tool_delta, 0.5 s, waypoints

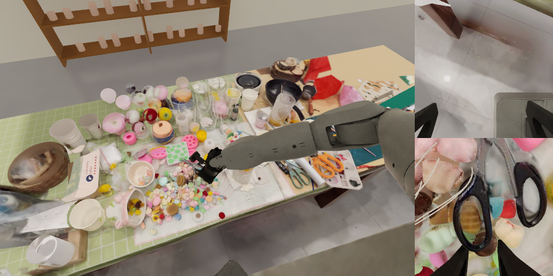R 17 843 410, -17 98 13, 60 0 80, 29. L -341 840 -101, -28 90 32, 76 0 65, 89. Base. Head -40 54. Camera 861, 2 80 60, 100 -2 0

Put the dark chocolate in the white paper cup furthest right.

R501499501500500500491 L500500500500500500500
